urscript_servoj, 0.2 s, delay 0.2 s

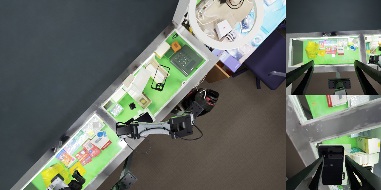R joints 52 107 72 -47 -4 -24, 218 -12 39, 3 17 -99, 97 -24 -1, 56. L joints 12 76 99 -83 6 12, 276 350 311, 50 0 -87, -3 -100 -1, 98. Camera 269 -172 1321, 3 -3 -100, -72 -69 0
servoj([0.9104, 1.8731, 1.2630, -0.8126, -0.0757, -0.4192]) # right
rq_move(111) # right
servoj([0.2091, 1.3337, 1.7231, -1.4525, 0.1045, 0.2057]) # left
rq_move(0) # left

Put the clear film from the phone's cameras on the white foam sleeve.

servoj([0.9096, 1.9020, 1.2584, -0.7818, -0.0776, -0.4169]) # right
rq_move(110) # right
